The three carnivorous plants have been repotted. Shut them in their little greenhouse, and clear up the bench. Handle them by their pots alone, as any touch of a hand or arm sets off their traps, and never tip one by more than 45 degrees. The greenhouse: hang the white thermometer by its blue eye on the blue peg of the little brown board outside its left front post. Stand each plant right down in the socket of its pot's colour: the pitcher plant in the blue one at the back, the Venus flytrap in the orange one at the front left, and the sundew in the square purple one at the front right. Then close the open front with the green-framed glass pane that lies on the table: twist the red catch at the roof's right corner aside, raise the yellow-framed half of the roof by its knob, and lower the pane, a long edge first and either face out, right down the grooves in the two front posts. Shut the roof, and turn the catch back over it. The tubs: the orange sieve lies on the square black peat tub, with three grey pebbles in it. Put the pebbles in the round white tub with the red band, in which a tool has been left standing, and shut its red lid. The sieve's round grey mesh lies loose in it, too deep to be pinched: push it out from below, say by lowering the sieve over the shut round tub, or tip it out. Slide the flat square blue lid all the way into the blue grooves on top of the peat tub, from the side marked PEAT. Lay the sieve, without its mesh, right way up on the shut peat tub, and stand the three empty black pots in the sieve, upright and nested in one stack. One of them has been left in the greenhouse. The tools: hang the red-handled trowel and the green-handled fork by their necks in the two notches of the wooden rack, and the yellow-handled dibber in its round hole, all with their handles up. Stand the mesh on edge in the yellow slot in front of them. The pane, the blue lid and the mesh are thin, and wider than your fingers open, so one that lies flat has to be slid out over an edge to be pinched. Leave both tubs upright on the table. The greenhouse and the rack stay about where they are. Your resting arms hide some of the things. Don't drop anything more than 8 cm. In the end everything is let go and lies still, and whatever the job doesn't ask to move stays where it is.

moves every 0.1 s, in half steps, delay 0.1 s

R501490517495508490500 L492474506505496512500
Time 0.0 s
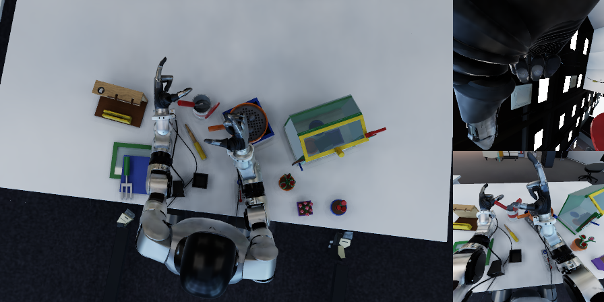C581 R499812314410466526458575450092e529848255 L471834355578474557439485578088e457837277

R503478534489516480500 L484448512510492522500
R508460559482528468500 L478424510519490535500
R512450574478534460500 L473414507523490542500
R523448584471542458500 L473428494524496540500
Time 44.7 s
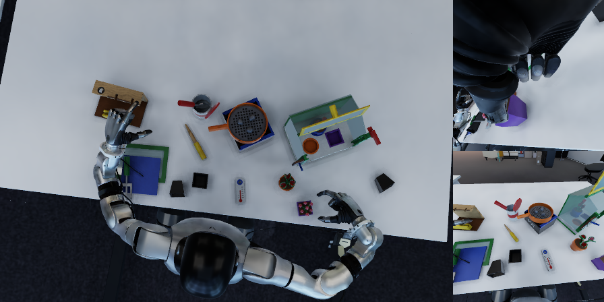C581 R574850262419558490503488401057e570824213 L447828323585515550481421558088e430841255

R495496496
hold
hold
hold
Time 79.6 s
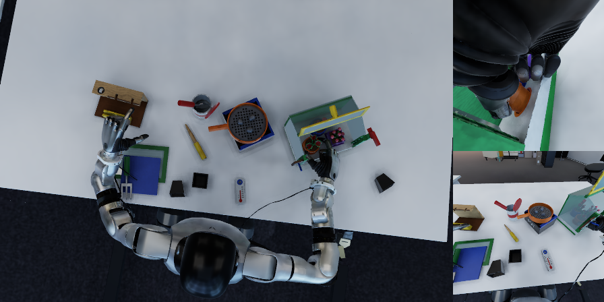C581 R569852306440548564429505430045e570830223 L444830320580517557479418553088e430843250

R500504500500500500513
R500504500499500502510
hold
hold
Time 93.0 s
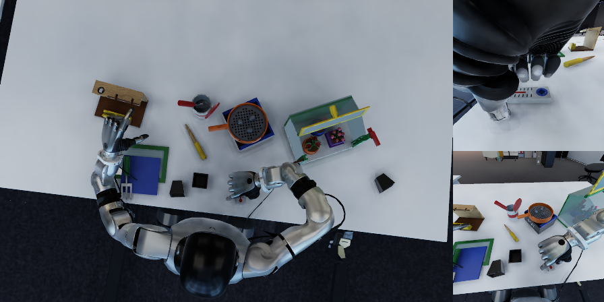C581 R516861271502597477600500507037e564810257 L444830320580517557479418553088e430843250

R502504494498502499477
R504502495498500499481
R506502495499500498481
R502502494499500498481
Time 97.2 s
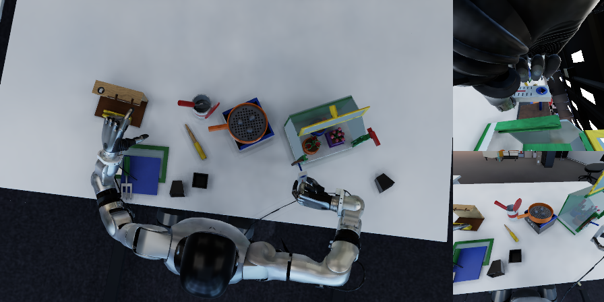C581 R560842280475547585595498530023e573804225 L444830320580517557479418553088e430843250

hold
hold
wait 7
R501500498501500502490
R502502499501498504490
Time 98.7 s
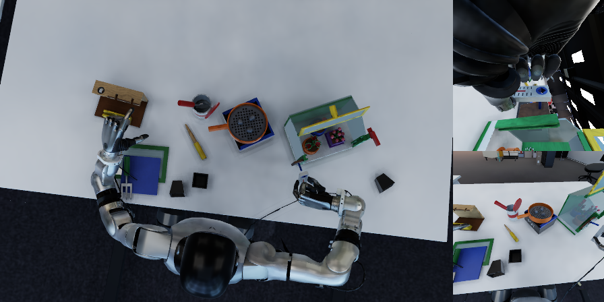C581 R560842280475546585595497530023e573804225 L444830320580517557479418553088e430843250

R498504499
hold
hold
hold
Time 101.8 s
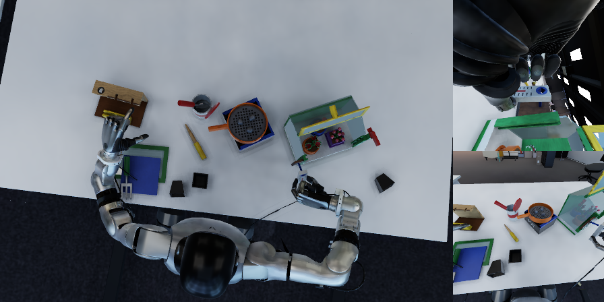C581 R560843281478545586597498526023e573804225 L444830320580517557479418553088e430843250

hold
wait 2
R499500502498498501490
R497502503
R496504507
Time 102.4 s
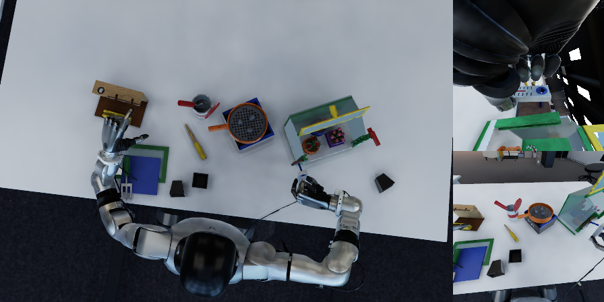C581 R559843281477546586597499526023e573804225 L444830320580517557479418553088e430843250

R497506510
R499506510
R500506508
R500504508
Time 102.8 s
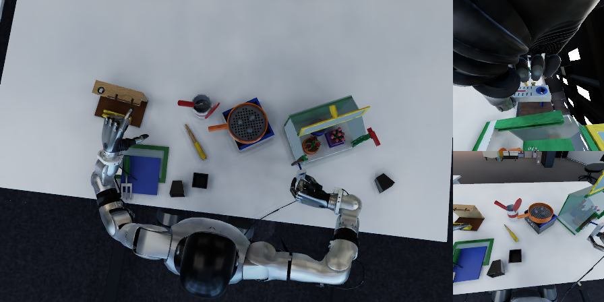C581 R559844282477546586597500526023e573805226 L444830320580517557479418553088e430843250

R497504510
R498504506
R499502504
hold
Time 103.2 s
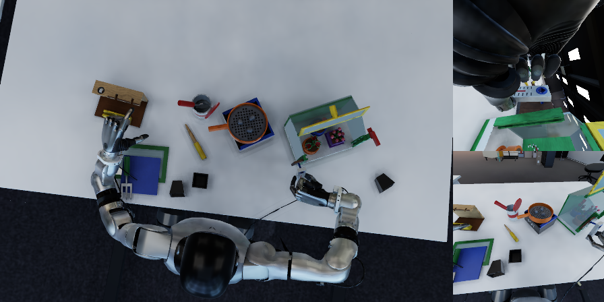C581 R559844283477546586597500526023e574806227 L444830320580517557479418553088e430843250

hold
R496502507500498500490
R494504513502498501490
R494504513506498502490
R497504512508498502490
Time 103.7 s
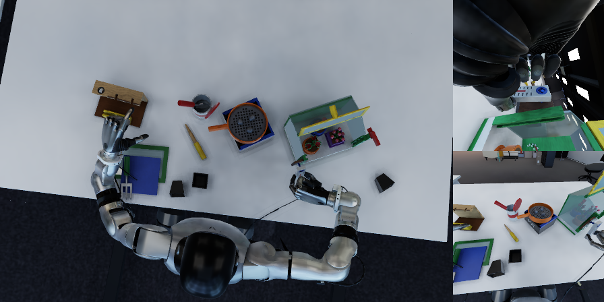C581 R558845284477545586597500526023e574806227 L444830320580517557479418553088e430843250

R497504510510500503490
R495504509510500503490
R496502507512500503490
R495504509512498503490
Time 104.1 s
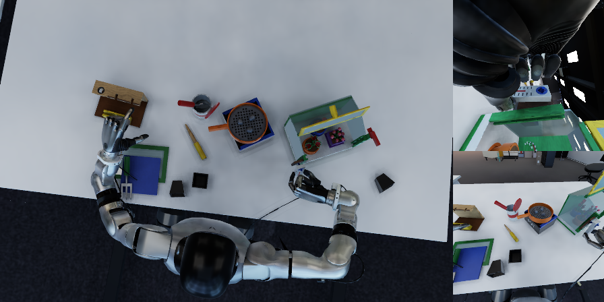C581 R558845286476540589597500526023e574808229 L444830320580517557479418553088e430843250

R496504507510498503490
R496504507510498503490
R497502503
hold
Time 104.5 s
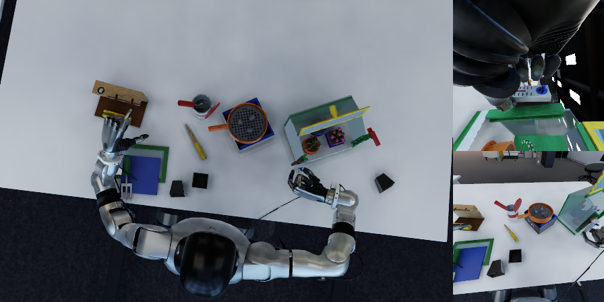C581 R558846288476533591597500526023e574810230 L444830320580517557479418553088e430843250

R498502499500500500521
R498502499500500500521
R498502499499500502513
hold
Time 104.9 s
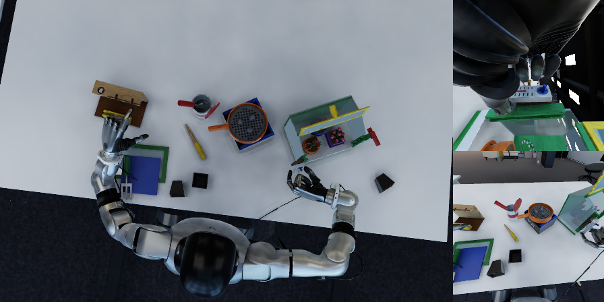C581 R558846288476533591597500526035e574810230 L444830320580517557479418553088e430843250

hold
hold
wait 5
R504512485 L502514499502506515500
R508524471 L505528497504510530500
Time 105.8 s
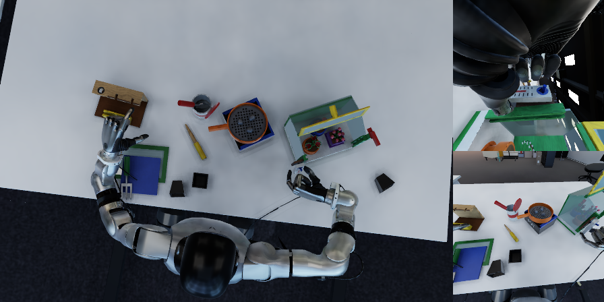C581 R557846287475533591597501526035e574810230 L444830320580517557480418553088e429842251

R509524467 L506542493505516547500
R512518474 L505548489505520554500
R511514478 L500540485506524558485
R510514480501500496500 L497534482504526559485
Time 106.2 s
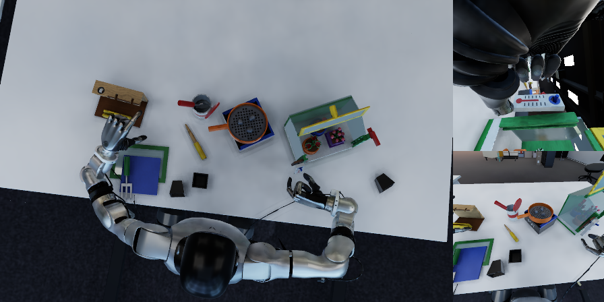C581 R558850282475533591596502526035e574812228 L445834319578536551508413548084e426836256

R509512482 L493528475501530563482
R509512482 L490524470499536566488
R503508482514508496500 L480518463500540571483
R497502482526516495500 L471508458503542574488
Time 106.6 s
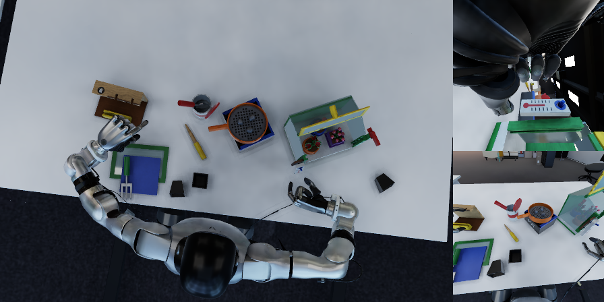C581 R559852279475532592597500526035e574813227 L444836316568562540549422538059e422825261

R490492485540518499500 L465512448503544574487
R487486488543518502500 L466514444505544570492
R487482488543514504500 L466522446506538564500e481438472
R488478490538512505500 L471528450507534556500e483446466
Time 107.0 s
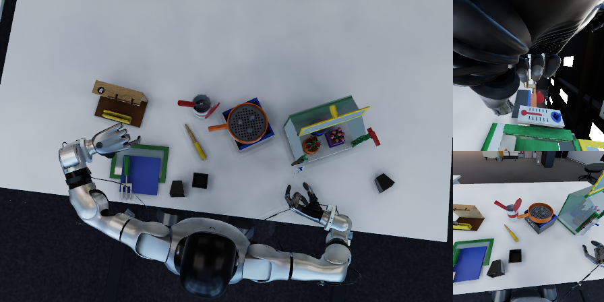C581 R557852276485512598599496515035e574815225 L438838307543586527585451519042e418812261

R490480491528508504500 L477538452509530548500
R492484491520506504500 L480548453511528549500
R496492493512502503500 L487540467514522539500
R497498495 L498526485518518530500
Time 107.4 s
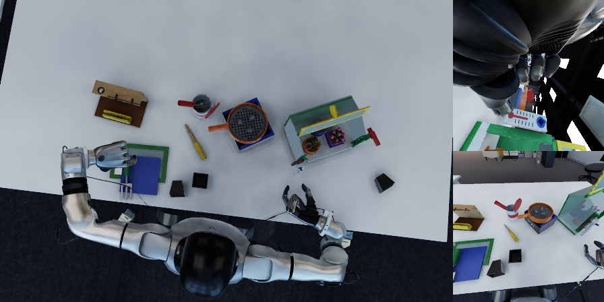C581 R556849275490495599599497510035e573818224 L432846296518596523598481501042e416804254

L499518496515510519500e502472486
Re498502485 L498510499513506514500e502472492
R499502498e498502485 L499506502508502507500
R494502498 L498504501
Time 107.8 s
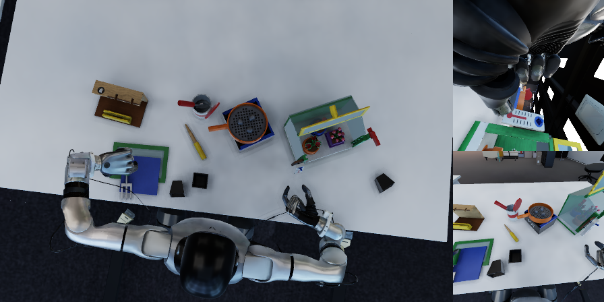C581 R556849275492493599600498508035e573819223 L432850294508596528600494493042e415800251

R497496503 L494498505
R499504496 L492498506
R501504496 L493498504
L493498504
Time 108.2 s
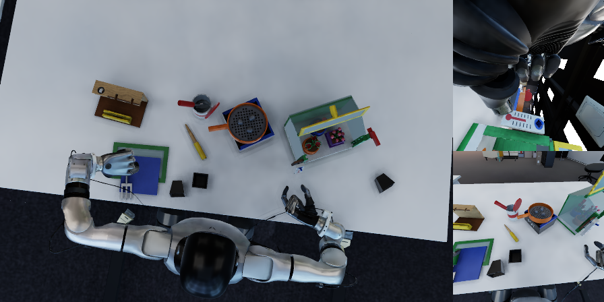C581 R555849275490493599600498510035e573819222 L433850294508595529600494492042e416799250

L495498503
L497498503
hold
hold
